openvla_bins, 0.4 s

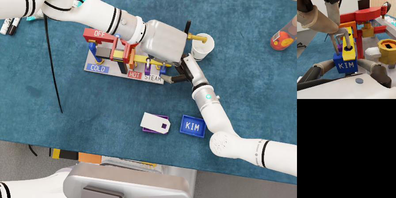R 49 -95 678, -96 -5 27, 16 -90 40, 40, tips -4 67 126, -2 129 133, -9 86 77, -27 85 72, -46 91 69. L 44 -108 614, 1 23 97, 97 23 -6, 0, tips -2 84 129, 0 110 136, 10 86 85, 28 87 81, 46 93 78. Camera 755, -1 -22 -97

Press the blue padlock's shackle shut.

128 128 128 128 128 128 0 128 128 128 128 128 128 128 128 128 128 128 128 128 128 128 129 130 135 128 128 128 0 128 128 128 128 128 128 128 128 128 128 128 128 128 128 128
